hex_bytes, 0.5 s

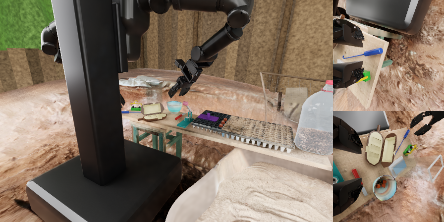R 57 275 1094, -36 76 54, 82 -1 57, 60. L -329 384 1254, 49 87 4, 13 -11 99, 35. Camera 447, 0 32 95, 100 0 0

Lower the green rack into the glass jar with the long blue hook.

8008008008008008004528567CD7E888C6C2645956
